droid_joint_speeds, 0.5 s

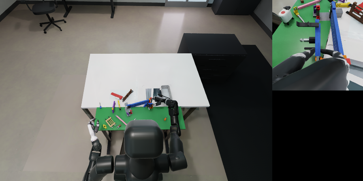R joints -46 -19 -2 26 -31 -2 63, 526 -143 96, -19 71 -68, 97 25 0, 11, tips 3 95 165, 2 129 183, -10 96 122, -27 101 119, -48 106 117. L joints 13 30 -2 -19 -10 -11 36, 360 341 168, 82 -53 21, 42 82 40, 15, tips -4 106 162, -3 143 171, 7 110 114, 24 113 115, 42 111 114. Camera -88 40 1249, 56 -3 -83, -4 -100 1

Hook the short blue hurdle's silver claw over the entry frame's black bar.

[0.03, -0.05, 0.19, -0.02, 0.13, 0.06, -0.14, 1.00, 0.000, 0.000, 0.000, 0.000, 0.000, 0.000, 0.000, 0.000, 0.000, 0.000, 0.000, 0.000, 0.000, 0.000, 0.000, 0.00, 0.00, 0.00, 0.00, 0.00, 0.00, 0.00, 0.79, 0.000, 0.000, 0.000, 0.000, 0.000, 0.000, 0.000, 0.000, 0.000, 0.000, 0.000, 0.000, 0.000, 0.000, 0.000]
